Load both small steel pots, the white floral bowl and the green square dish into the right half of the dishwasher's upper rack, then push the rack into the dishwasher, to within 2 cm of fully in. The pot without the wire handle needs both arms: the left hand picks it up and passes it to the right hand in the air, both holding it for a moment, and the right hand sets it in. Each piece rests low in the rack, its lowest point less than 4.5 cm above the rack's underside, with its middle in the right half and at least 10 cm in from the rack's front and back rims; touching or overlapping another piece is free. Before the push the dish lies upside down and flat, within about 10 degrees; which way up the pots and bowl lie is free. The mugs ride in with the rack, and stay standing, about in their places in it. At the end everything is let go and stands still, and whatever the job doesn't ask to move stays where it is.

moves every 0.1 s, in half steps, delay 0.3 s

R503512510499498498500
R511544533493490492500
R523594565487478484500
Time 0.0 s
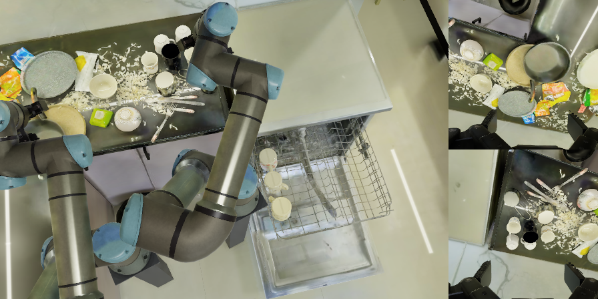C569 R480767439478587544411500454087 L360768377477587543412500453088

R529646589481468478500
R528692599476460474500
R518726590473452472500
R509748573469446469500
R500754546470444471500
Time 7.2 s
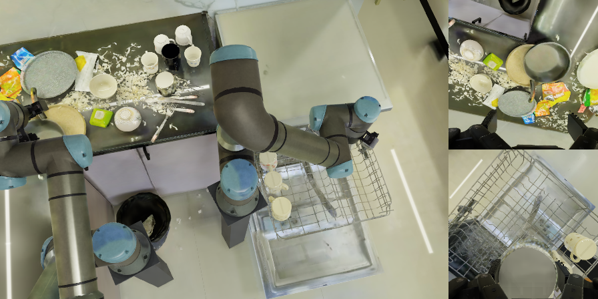C569 R603858388500600500439500421066 L360768377477587543412500453088

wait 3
R505506502
R522518506
R545538514
R567560522
R581586530
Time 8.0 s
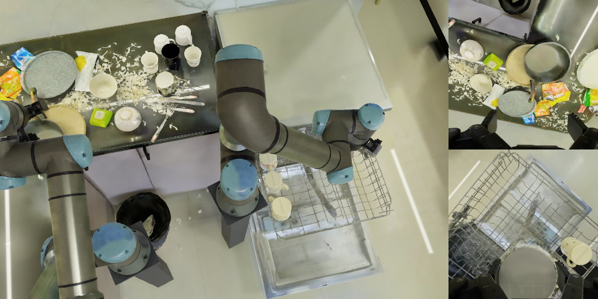C569 R605859384500600499439499421066 L360768377477587543412500453088

R588612538
R587638545
R581662551
R570680552
R553690553
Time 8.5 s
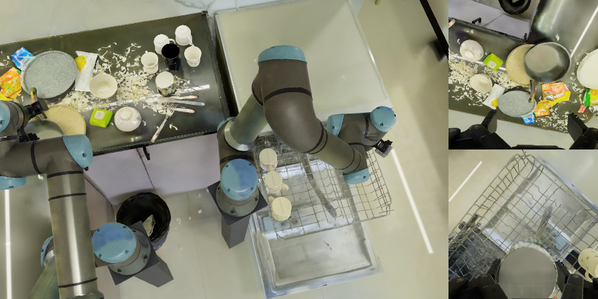C569 R621876390500600499439499421066 L360768377477587543412500453088

R532694549
R514688545
R498674538
R490648531
R485614522
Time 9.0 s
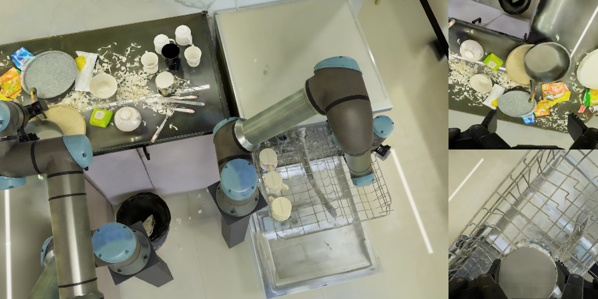C569 R634917401500600499439499421066 L360768377477587543412500453088

R487572514
R492534507
R497510502
hold
hold
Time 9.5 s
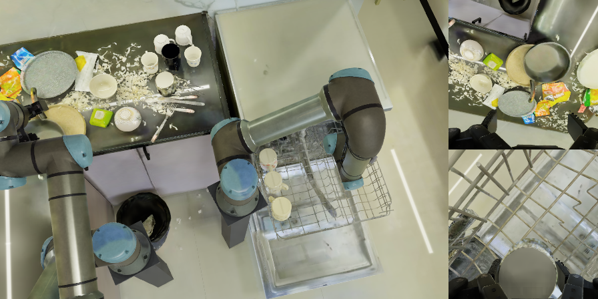C569 R632943407500600499439499421066 L360768377477587543412500453088

hold
R500512500
R500526500
R500534500
R500534500
R500534500
R500524500
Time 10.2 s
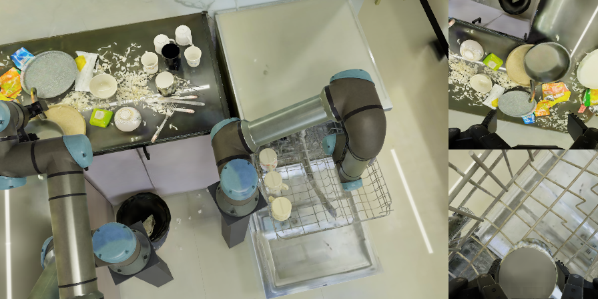C569 R632947407500600499439499421066 L360768377477587543412500453088

R500516500
R500510500
R500508500500502500522
R500506500500502500522
R501502502502500499522
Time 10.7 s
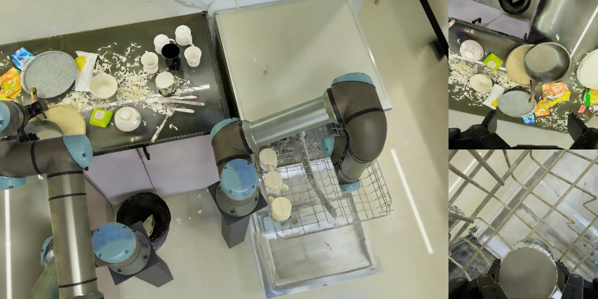C569 R632952407500600499439499421066 L360768377477587543412500453088

R501502502502500499515
hold
hold
R499472498
R499444498
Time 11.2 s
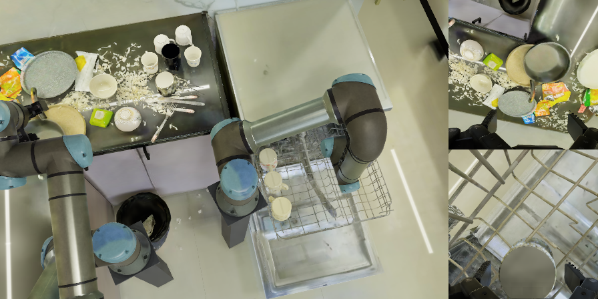C569 R632953407500600500438500421087 L360768377477587543412500453088

R499402498
R496382497
R484368493
R473370488
R462374485
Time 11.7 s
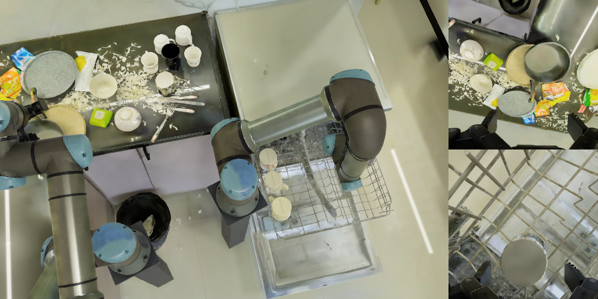C569 R631942407499600500438500422087 L360768377477587543412500453088

R458374482
R456374483
R458374482
R454376487
R450376489
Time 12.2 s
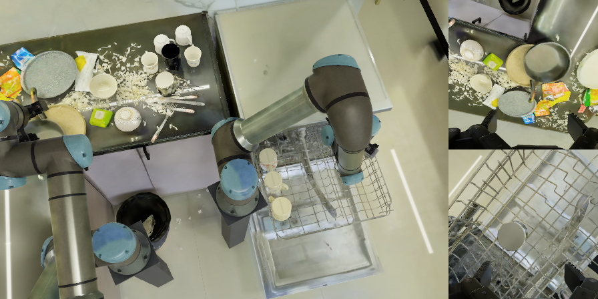C569 R623914403499600500438500422087 L360768377477587543412500453088

R441380496
R435382502
R426390511
R423394518
R416402526
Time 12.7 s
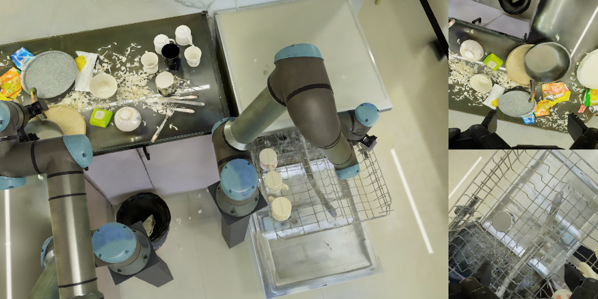C569 R610885401500600500438500422087 L360768377477587543412500453088

R412404531
R407410534
R406412537
R406414537
R408414536
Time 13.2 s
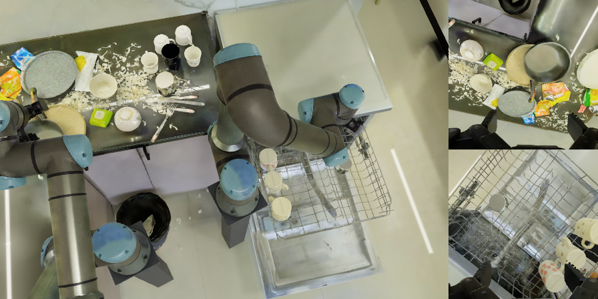C569 R593865405500600500438500422087 L360768377477587543412500453088

R423426530
R437438526
R468466516
R486484508
hold
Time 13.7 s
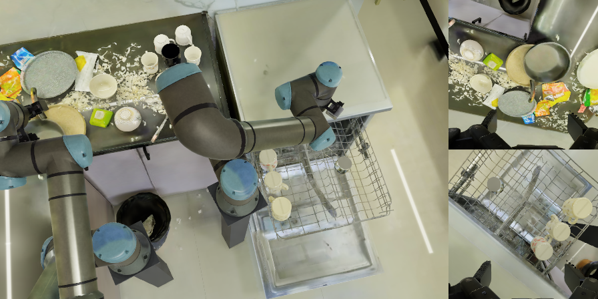C569 R573847413500600500438500422087 L360768377477587543412500453088

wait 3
R498498505
R492498514
R479498532
R466500549
R451500564
R435500576
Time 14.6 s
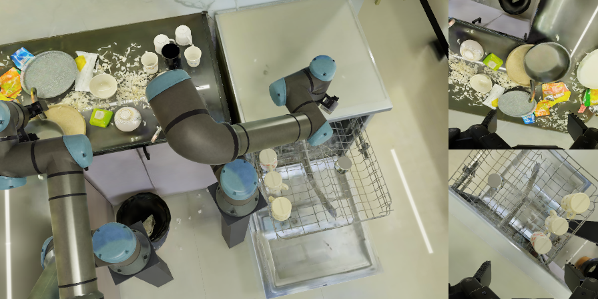C569 R569844416500600500438500422087 L360768377477587543412500453088

R420500586
R401502594
R383502598
R361504596
R342504591
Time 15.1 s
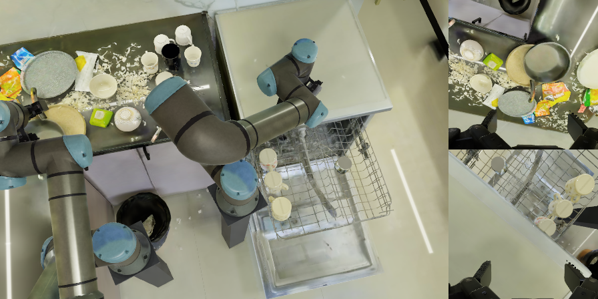C569 R555844431500600500438500422087 L360768377477587543412500453088

R326508581
R310508570
R295510555
R284510536
R276514517
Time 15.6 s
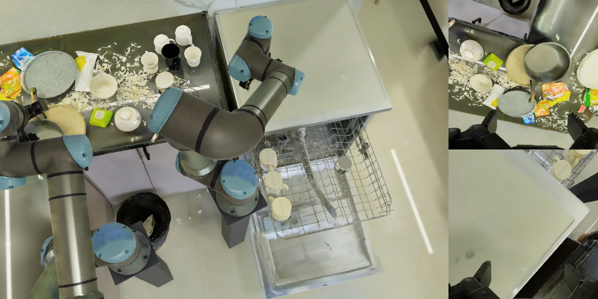C569 R517845453500600500438500422087 L360768377477587543412500453088

R275516495
R275516475
R282516454
R291516438
R307518425
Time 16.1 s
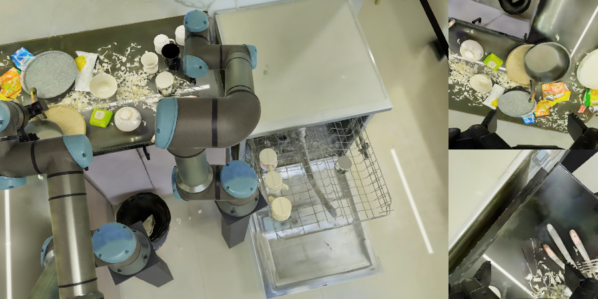C569 R473847456500600500438500422087 L360768377477587543412500453088

R322516416
R343516411
R364514413
R390514417
R413512430
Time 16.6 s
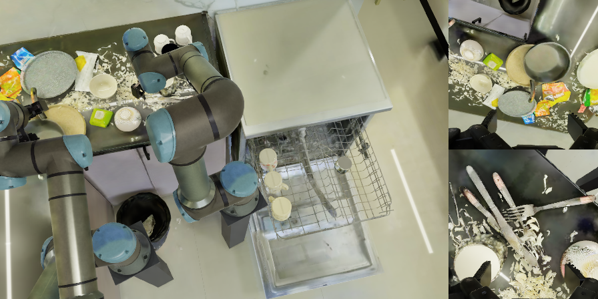C569 R428851441500600500438500422087 L360768377477587543412500453088

R438510446
R461506467
R483502486
R496500497
hold
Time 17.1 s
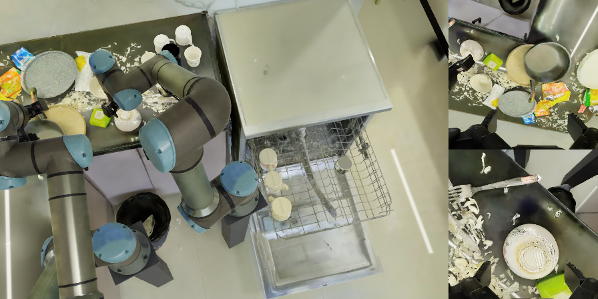C569 R407853425500600500438500422087 L360768377477587543412500453088

hold
hold
R502514499498500501471
R504524500498500501471
R504534500500500500472
R503526498500500500488
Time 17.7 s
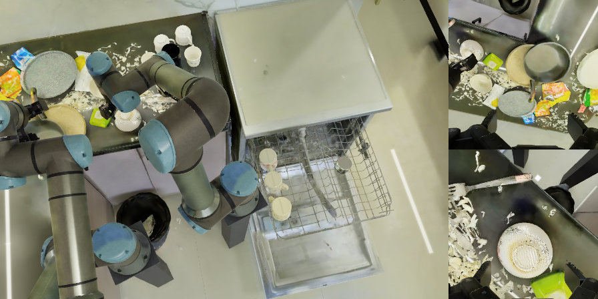C569 R406854424500600500438500422087 L360768377477587543412500453088

R502528499
R501528497
R500526500
R501518497
R499510498500500500460
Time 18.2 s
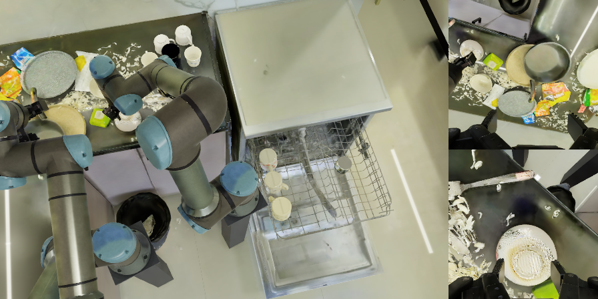C569 R406859424500600500438500422059 L360768377477587543412500453088

R501506497500500500460
R500502500500500500460
R500500500
R500500500
R501496497500500500504
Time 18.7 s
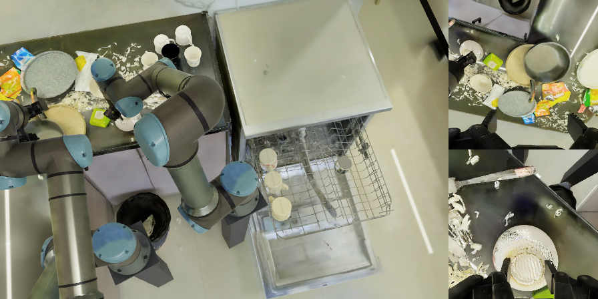C569 R406862424500600500438500422043 L360768377477587543412500453088

R501496497
hold
hold
hold
R502476492500500500460
